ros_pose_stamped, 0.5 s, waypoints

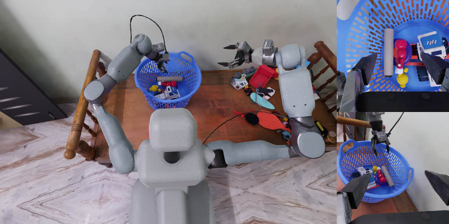R 470 -290 547, 57 70 -42, 82 -43 39, 88. L 636 -11 318, 27 -45 -85, -95 1 -30, 72. Camera -196 26 1117, 51 -3 -86, -6 -100 0
right_pose: {position: {x: 0.4704, y: -0.2899, z: 0.5473}, orientation: {x: -0.662, y: -0.522, z: -0.524, w: 0.119}}
right_gripper: {position: 0.0885}
left_pose: {position: {x: 0.6361, y: -0.0111, z: 0.3178}, orientation: {x: 0.652, y: -0.707, z: 0.267, w: 0.057}}
left_gripper: {position: 0.0718}

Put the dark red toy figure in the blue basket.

right_pose: {position: {x: 0.4704, y: -0.2898, z: 0.5473}, orientation: {x: -0.662, y: -0.522, z: -0.524, w: 0.119}}
right_gripper: {position: 0.0892}
left_pose: {position: {x: 0.6347, y: -0.0114, z: 0.3165}, orientation: {x: 0.651, y: -0.709, z: 0.264, w: 0.056}}
left_gripper: {position: 0.0725}
